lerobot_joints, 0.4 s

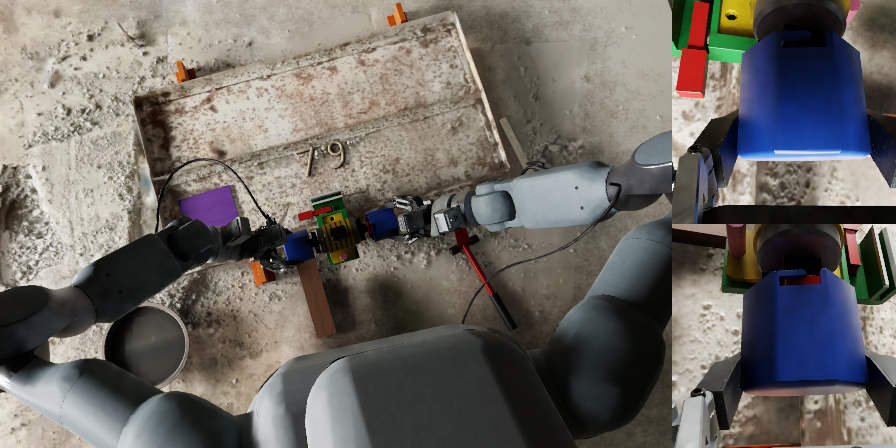R joints 6 40 -107 93 27 13 1, 314 -113 118, 15 66 -74, 96 8 27, 69. L joints 4 -38 86 -88 -45 0 29, 297 102 119, -9 -66 -75, -98 -8 19, 69. Camera 140 43 1331, 16 -3 -99, -21 -98 0
{"right_j1.pos": 6.2, "right_j2.pos": 40.3, "right_j3.pos": -107.3, "right_j4.pos": 93.2, "right_j5.pos": 26.6, "right_j6.pos": 13.2, "right_j7.pos": 1.1, "right_grip.pos": 68, "left_j1.pos": 3.6, "left_j2.pos": -37.6, "left_j3.pos": 86.1, "left_j4.pos": -87.9, "left_j5.pos": -45.5, "left_j6.pos": -0.2, "left_j7.pos": 28.9, "left_grip.pos": 69}

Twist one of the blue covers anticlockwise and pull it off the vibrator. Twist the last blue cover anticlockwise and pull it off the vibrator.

{"right_j1.pos": 6.8, "right_j2.pos": 38.2, "right_j3.pos": -105.2, "right_j4.pos": 87.6, "right_j5.pos": 28.9, "right_j6.pos": 18.1, "right_j7.pos": -7.6, "right_grip.pos": 28, "left_j1.pos": 3.2, "left_j2.pos": -34.5, "left_j3.pos": 86.7, "left_j4.pos": -86.2, "left_j5.pos": -44.4, "left_j6.pos": -3.9, "left_j7.pos": 31.9, "left_grip.pos": 28}
